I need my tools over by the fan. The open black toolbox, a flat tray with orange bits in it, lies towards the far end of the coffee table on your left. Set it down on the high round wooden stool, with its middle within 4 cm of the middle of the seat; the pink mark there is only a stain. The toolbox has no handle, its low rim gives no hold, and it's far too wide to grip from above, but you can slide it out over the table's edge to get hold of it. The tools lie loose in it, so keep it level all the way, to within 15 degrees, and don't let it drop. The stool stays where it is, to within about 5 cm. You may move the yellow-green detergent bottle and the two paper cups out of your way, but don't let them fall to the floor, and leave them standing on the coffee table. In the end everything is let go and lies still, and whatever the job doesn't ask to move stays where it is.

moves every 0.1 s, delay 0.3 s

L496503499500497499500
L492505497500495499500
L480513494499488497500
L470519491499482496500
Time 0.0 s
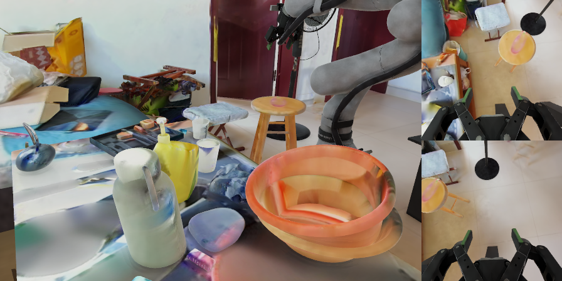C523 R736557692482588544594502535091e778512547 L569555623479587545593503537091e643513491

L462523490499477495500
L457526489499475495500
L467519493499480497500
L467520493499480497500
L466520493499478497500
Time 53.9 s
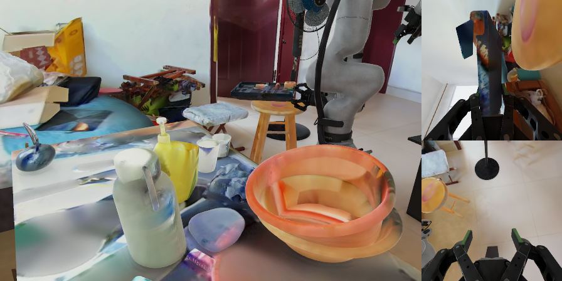C523 R736557692482588544593502535091e778512547 L593612658413499549499600501050e634499589

L550509529499511500490
L551510529499512500490
L542511524499510500490
L538516522499508500490
L534521519499507500490
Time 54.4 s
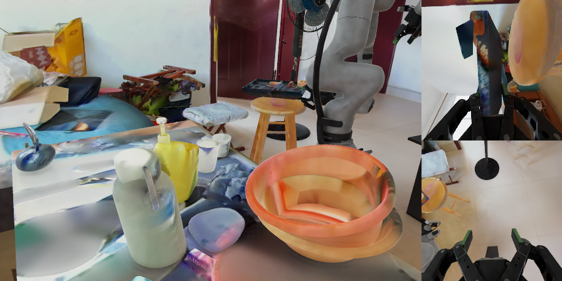C523 R736557692482588544593502535091e778512547 L608612668421498561498600502050e638501590

L527529516499505500490
L522536512499504500490
L515531508
L511532505
L508530504
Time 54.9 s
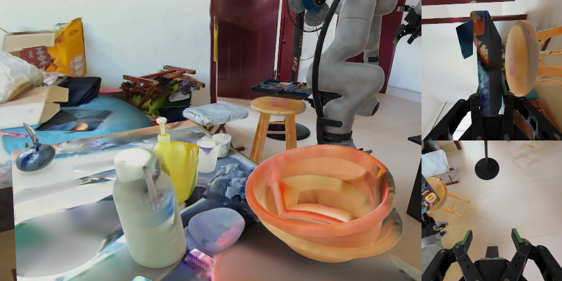C523 R736557692482588544593502535091e778512547 L618616674427498569498600501050e642505593

L508526504502500497490
L508525503502500497490
L507523503502500497490
L507521502502500497490
L506518502501500497490
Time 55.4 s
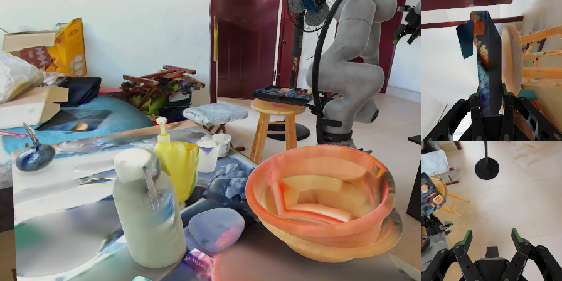C523 R736557692482588544593502535091e778512547 L620624675428498570496600499050e645511599

L506517501501500496490
L506517501501500496490
L505516501501500496490
L505516500501500496490
L505516500501500496490
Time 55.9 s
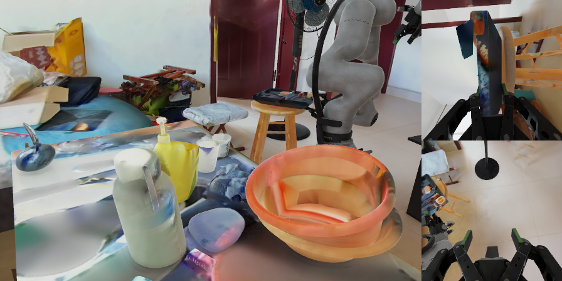C523 R736557692482588544593502535091e778512547 L620628676428498570497600499050e646514601

L505516500500500496490
L505515500500500497490
L505515500500500497490
L505515500500500497490
L505515500500500496490
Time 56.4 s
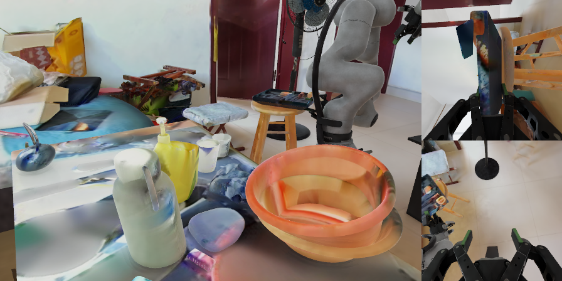C523 R736557692482588544593502535091e778512547 L621629676428498570497600500050e646515602

L505514499500500496490
L505514499500500496490
L505514499500500496490
L505514499500500496490
L505514499500500496490
L505514499500500496490
L505513499499500497490
L504512499
L504511499
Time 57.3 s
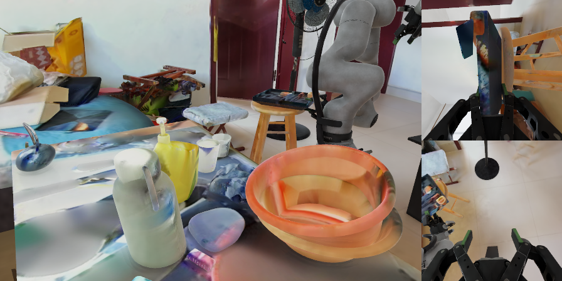C523 R736557692482588544593502535091e778512547 L621629676428498569498600501050e646516602

L503511498498500498490
L503510498498500497490
L503510498498500497490
L503510498498500497490
L503510498498500497490
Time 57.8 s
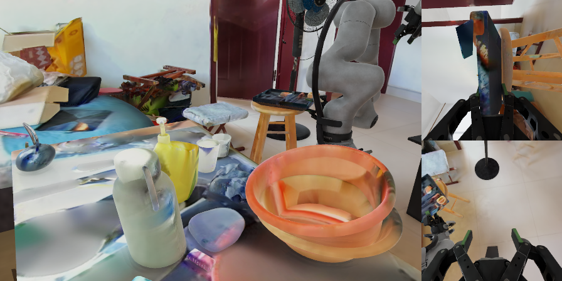C523 R736557692482588544593502535091e778512547 L621630676428497569498600502050e647517603

L503510498498500497490
L503510498498500497490
L503510498498500497490
L503510498498500497490
L502509498498500498490
L501508498498500498490
L500508498498500498490
L500508498498500498490
L500508498498500498490
L500508498498500498490
L500508498498500498490
L500508498498500498490
L500508498498500498490
L500508498498500498490
L500508498
L500507499
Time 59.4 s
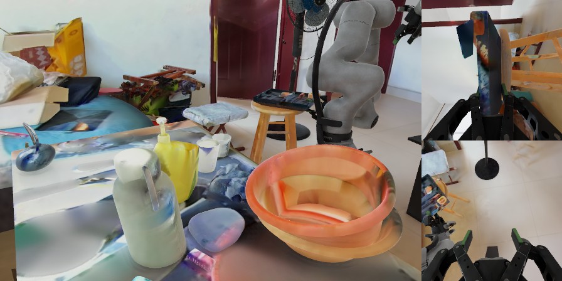C523 R736557692482588544593502535091e778512547 L622630676428497570498600502050e647517603

L500505499
L500504499
L500504500
L500504499
L500504499
L500504500498500499523
L500504500498500499523
L500504499498500499523
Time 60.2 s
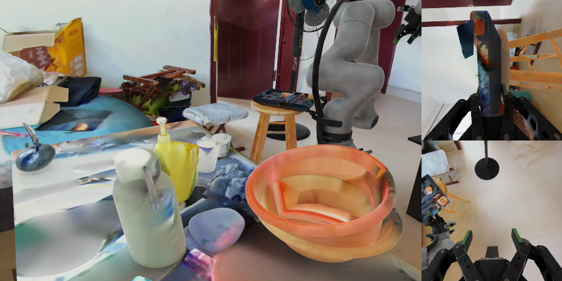C523 R736557692482588544593502535091e778512547 L622631676428498570499600501050e647517603

L499501500499499500516
L496499500500499500507
L494499501
L493499500
L493498500
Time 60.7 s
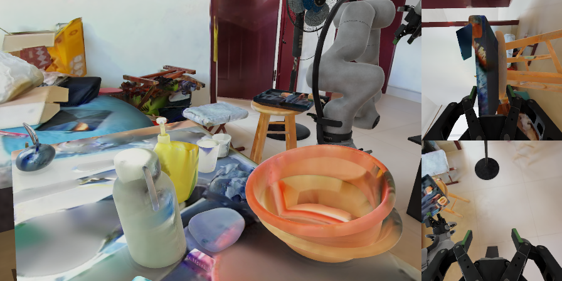C523 R736557692482588544593502535091e778512547 L623633676429500570501600500073e647517603

L493498500
L493498500
L493498500
L493498500
L497498497
L501497494
L512496485
L522494477
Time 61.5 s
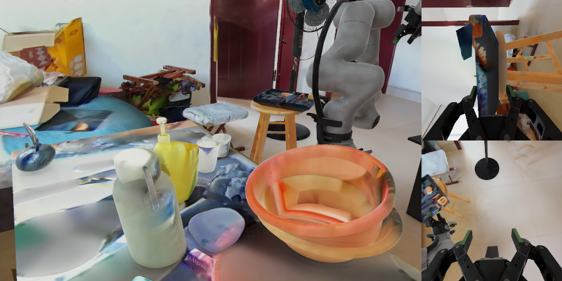C523 R736557692482588544593502535091e778512547 L623633676429501570501600501073e647517603

L529492469
L533488465
L527486470501499504500
L519486475501499504500
L508487483501499504460
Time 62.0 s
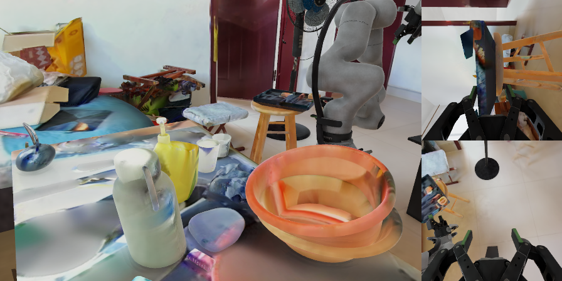C523 R736557692482588544593502535091e778512547 L629634671429503570503600499073e648517602

L500489489501498504460
L496489492501498504460
L495489492501498503460
L496490492501498503469
L496490493501498503479
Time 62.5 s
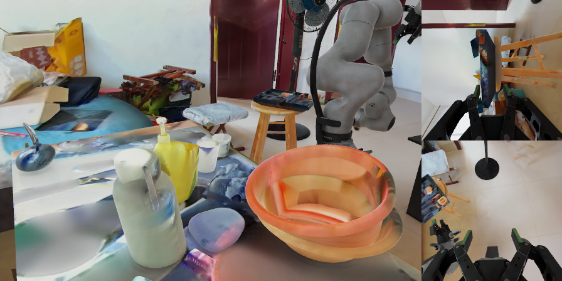C523 R736557692482588544593502535091e778512547 L636633666429503571503600499054e652517600

L496490493501498503489
L496490493501498503500
L496490493501498503500
L496490493501498503500
L497491494501499503500
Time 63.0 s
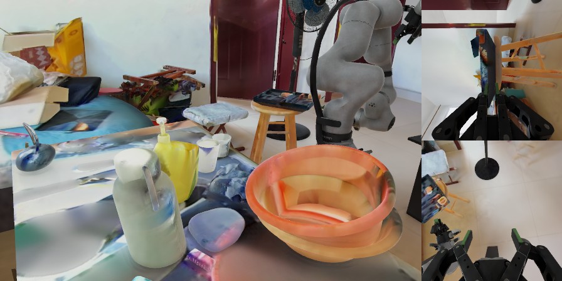C523 R736557692482588544593502535091e778512547 L636633666429503571503600499018e652517600

L500493495
L501496497
L501497498
L501498499
L500498500
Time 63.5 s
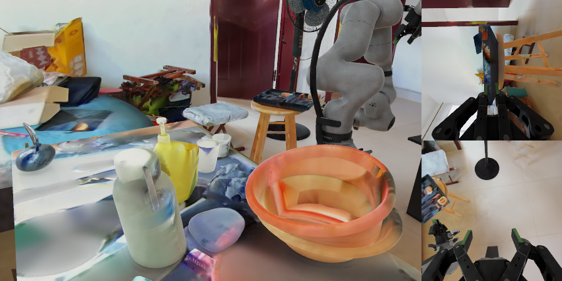C523 R736557692482588544593502535091e778512547 L635631665428500570501600500018e652516599

L499498502
L495498505
L492499508
L488499512
L487500515
L486501517
L487502519
L488503520
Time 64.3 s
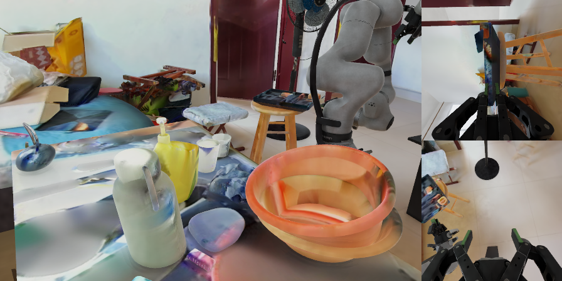C523 R736557692482588544593502535091e778512547 L633630665427499569500600501018e652516599

L489505521497502499500
L489505521497502499500
L487505522497502499500
L484505524497502500500
L483505524497502500500
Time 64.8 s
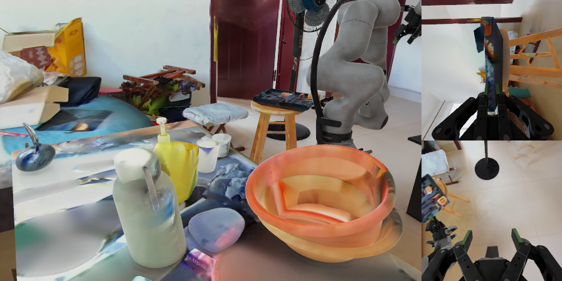C523 R736557692482588544593502535091e778512547 L628629669427498568499600502018e650516600

L484505522497502500500
L486505520
L488505519
L489505519
L490505518
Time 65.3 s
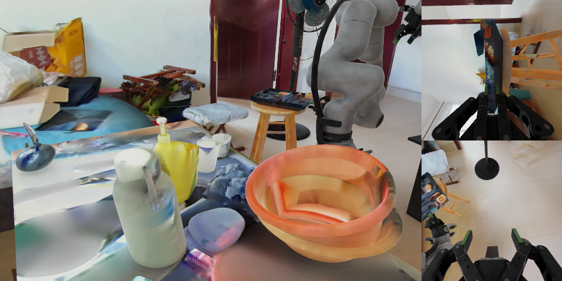C523 R736557692482588544593502535091e778512547 L625629672427498569500600502018e648516601

L490505517
L490505517
L491505516
L492505515
L493505514
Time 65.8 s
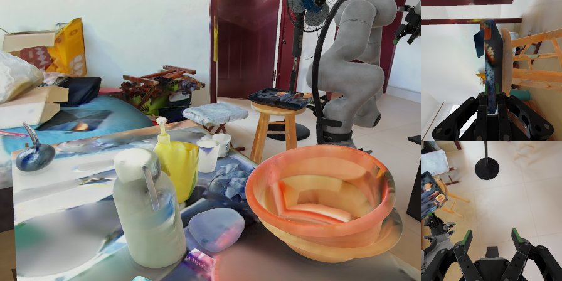C523 R736557692482588544593502535091e778512547 L623629674428498569500600502018e647516602

L494506514
L495505512
L496503509
L499503506
L500503504
